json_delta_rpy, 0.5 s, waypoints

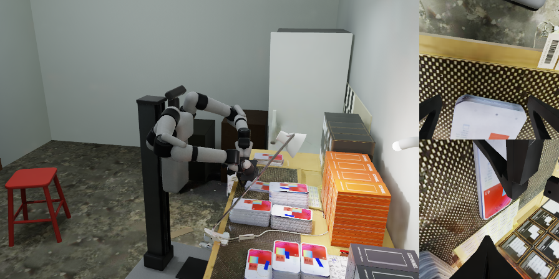R 504 -122 102, 29 63 -73, -3 76 65, 0. L 417 -36 35, 1 -1 -100, -27 96 -1, 89. Base. Camera 835 -1657 863, -32 88 -34, 94 35 0

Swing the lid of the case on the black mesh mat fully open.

{"right": {"position": {"x": 0.1, "y": -0.1, "z": -0.1}}, "left": {"position": {"x": 6.0, "y": -0.4, "z": 0.9}, "rotation": {"roll": 0.5, "pitch": -0.3, "yaw": -0.4}, "grip": 1.00}}
